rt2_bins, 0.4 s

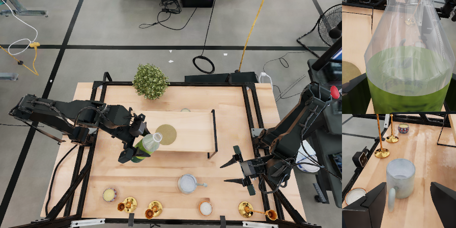R -175 -201 198, -18 88 -43, 98 22 3, 45. L -97 91 302, -29 -74 -61, -95 15 28, 62. Camera -253 8 928, 42 1 -91, 1 -100 0

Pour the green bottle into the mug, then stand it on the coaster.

0 128 128 128 128 128 128 107 115 119 117 128 130 123 187
